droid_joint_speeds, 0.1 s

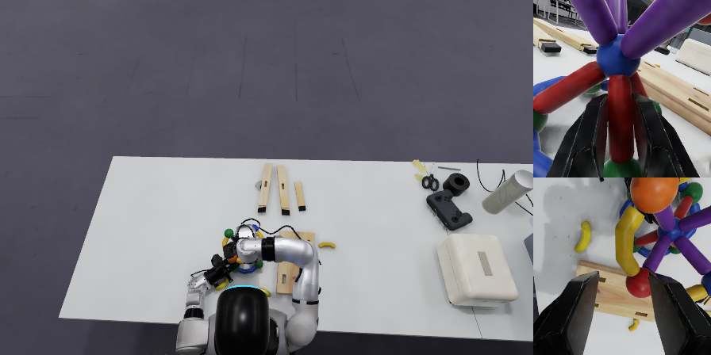R joints -112 -27 78 -4 37 78 74, 240 6 181, 0 0 -100, 98 18 0, 36. L joints 5 10 0 5 -20 6 -57, 279 44 52, 57 -82 0, -78 -54 33, 17. Camera -103 -45 1184, 54 -1 -84, -1 -100 0

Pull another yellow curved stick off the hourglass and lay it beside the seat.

[0.16, 0.26, 0.03, 0.10, 0.14, 0.02, -0.33, 0.56, 0.00, 0.00, 0.00, 0.00, 0.00, 0.00, 0.00, 1.00]
